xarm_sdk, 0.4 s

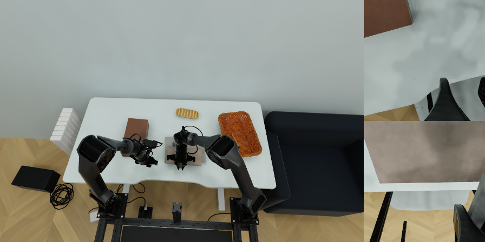R 198 -3 84, -34 1 -94, -2 -100 0, 14. L 206 176 105, 8 -5 -100, -25 -97 3, 35. Camera -159 -10 1138, 52 1 -85, 4 -100 1
right.set_servo_cartesian([198.2, -2.5, 84.2, -179.9, 19.8, -1.2])
right.set_gripper_position(116)
left.set_servo_cartesian([205.8, 176.4, 105.1, 178.2, -5.0, -14.5])
left.set_gripper_position(300)

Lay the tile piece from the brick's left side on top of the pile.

right.set_servo_cartesian([195.4, -3.8, 58.5, -180.2, 19.8, -1.7])
right.set_gripper_position(271)
left.set_gripper_position(304)
